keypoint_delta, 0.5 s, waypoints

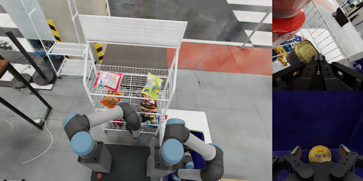R 574 1631 424, 13 54 83, 99 0 -16, 85. L 220 1487 660, 86 43 26, 50 -69 -52, 1. Camera 1943, 2 82 57, 100 -3 0

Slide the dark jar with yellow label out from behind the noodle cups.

R500500500496500500505500499 L495502500498505493503499489
